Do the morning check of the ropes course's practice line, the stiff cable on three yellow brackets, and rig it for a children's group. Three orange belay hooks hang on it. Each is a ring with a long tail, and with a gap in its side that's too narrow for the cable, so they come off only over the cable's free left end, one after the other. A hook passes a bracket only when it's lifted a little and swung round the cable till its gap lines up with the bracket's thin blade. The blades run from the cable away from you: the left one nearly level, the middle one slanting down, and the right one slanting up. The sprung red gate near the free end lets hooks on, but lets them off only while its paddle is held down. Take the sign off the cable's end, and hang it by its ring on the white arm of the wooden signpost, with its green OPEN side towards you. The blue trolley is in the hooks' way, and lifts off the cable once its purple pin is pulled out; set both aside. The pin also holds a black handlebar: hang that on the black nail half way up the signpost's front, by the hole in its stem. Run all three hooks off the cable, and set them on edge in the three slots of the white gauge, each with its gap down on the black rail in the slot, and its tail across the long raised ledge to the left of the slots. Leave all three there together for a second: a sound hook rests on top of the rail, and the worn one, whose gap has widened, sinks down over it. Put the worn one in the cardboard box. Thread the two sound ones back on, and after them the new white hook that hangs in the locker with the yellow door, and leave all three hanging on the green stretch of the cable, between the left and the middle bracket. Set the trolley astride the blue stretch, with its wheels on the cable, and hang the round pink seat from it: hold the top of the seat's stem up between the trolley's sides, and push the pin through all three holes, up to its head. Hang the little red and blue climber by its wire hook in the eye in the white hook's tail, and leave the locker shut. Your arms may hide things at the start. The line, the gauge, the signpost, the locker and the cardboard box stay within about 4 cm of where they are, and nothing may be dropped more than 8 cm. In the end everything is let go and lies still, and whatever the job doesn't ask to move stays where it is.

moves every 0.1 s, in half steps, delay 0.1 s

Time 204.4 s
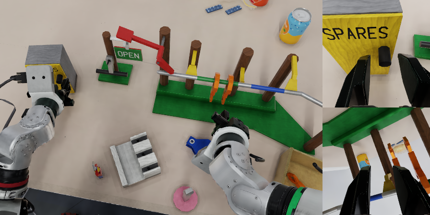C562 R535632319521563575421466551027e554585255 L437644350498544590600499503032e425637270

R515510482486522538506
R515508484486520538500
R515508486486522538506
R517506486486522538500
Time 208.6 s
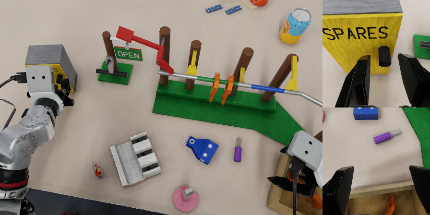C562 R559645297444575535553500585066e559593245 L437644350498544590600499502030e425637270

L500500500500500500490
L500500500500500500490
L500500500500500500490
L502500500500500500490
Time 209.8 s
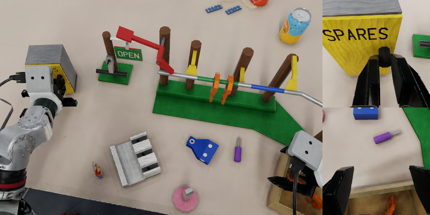C562 R559645297444575535553500585066e559593245 L437644349508543590600500491013e421635267

L495500477500542500500
L493500477498542500500
L491500477498542498500
L489500478498542498500
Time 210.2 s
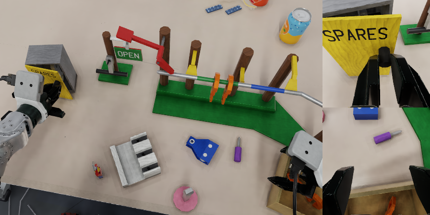C562 R559645297444575535553500585066e559593245 L436644345527543586595501469013e413631263

L487500478500542498500
L485500479500542498500
L485500479500542498500
L483500479500544498500
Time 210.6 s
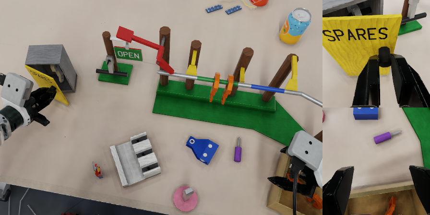C562 R559645297444575535553500585066e559593245 L434644341551543574583500444013e408625261

L481500480500544500500
L478500482500544500500
L478502482498544500500
L476500483498544500500
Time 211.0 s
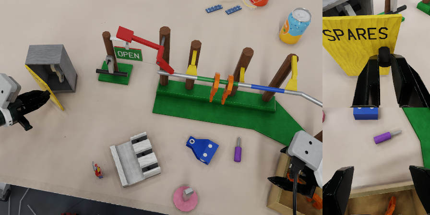C562 R559645297444575535553500585066e559593245 L432644339567543561568499426013e407621264

L473502481498542500500
L479502486500526502500
L484504491500510502500
L491500496500502502520
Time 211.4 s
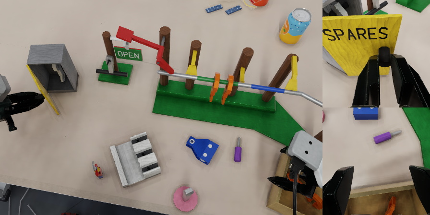C562 R559645297444575535553500585066e559593245 L430644336577543547552500415013e408620269

L492498500500500500520
L492498502500498500513
L493494504
L497494503
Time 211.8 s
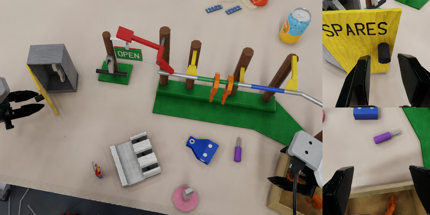C562 R559645297444575535553500585066e559593245 L429644336577544546552499415032e409620270

L497494503
L496496501
L490494494
L483490489
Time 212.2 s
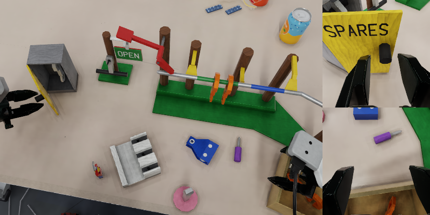C562 R559645297444575535553500585066e559593245 L428644336576544547553500415032e408619269

L483488487
L488486490
L488488492
L488490492
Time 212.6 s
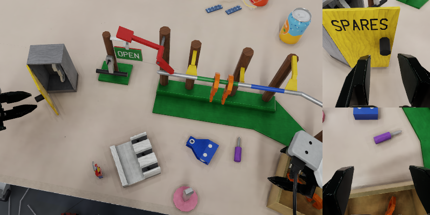C562 R559645297444575535553500585066e559593245 L426642334576544547553500415032e407618268

L486492491
L486492491
L490494494
L495496497
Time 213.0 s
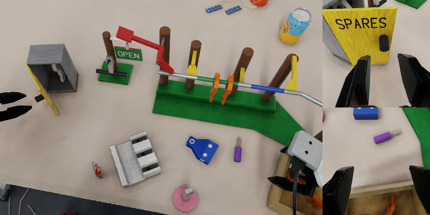C562 R559645297444575535553500585066e559593245 L423641333576544547553500415032e406617267

hold
hold
L509496496500486500500
L519490492502472500500
L533480493504464499500
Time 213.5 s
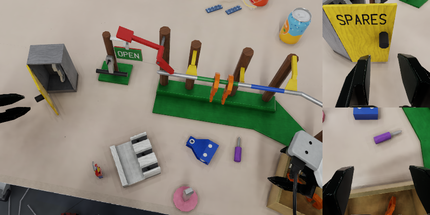C562 R559645297444575535553500585066e559593245 L423643331572546552559499419032e405618263

L539466500509462496500
L537464500510460498494
L532470495506458499494
L529474494506458499494
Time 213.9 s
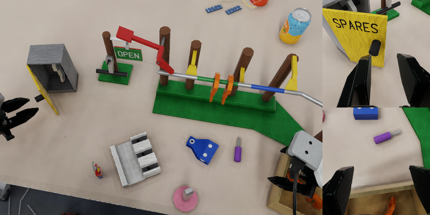C562 R559645297444575535553500585066e559593245 L429639331557544569577501436027e403619253

L527478492504458499500
L525484491502458500500
L522486489500458502500
L522490489500458502500
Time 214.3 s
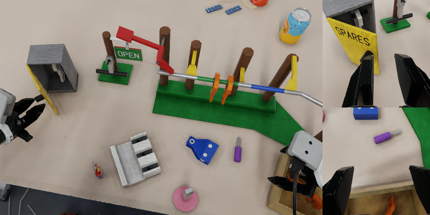C562 R559645297444575535553500585066e559593245 L433635330538542582590502457024e405623250

L524492489500458502500
L525498491498458500500
L527504492496460501500
L528514506492460500500
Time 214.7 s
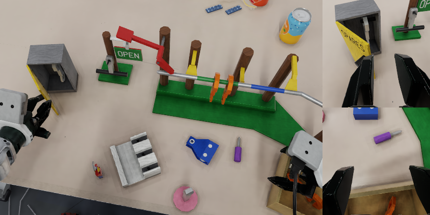C562 R559645297444575535553500585066e559593245 L437632330515540591598503482024e410630256

L530522516489460498500
L527538539485472497500
L520550553483484496500
L510552565485488497500
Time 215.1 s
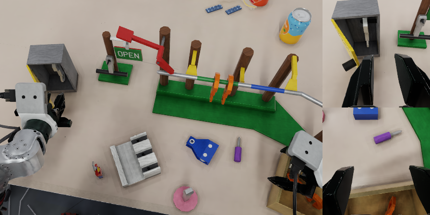C562 R559645297444575535553500585066e559593245 L442635336501544590600500499024e417634266

L503536542491492498500
L502522518494496501500
L498522529
L497530552
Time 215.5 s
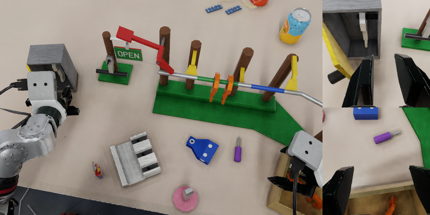C562 R559645297444575535553500585066e559593245 L442639342498549587600499503024e420634269

L473526528
L453516490
L443502463
L448488460506502499500
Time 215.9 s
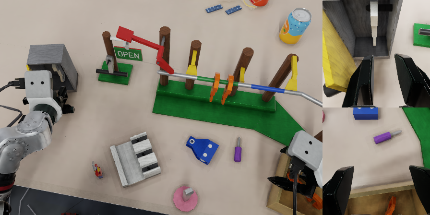C562 R559645297444575535553500585066e559593245 L434645343495550586600501504024e417633266

L446486467505502497500
L441486474505502497500
L438486489505502497500
L436488498
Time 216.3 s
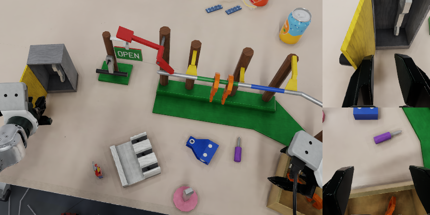C562 R559645297444575535553500585066e559593245 L423644337499549587600499502024e410630257

L456492504
L474496504
L512498516507498503500
L534502525509496502500
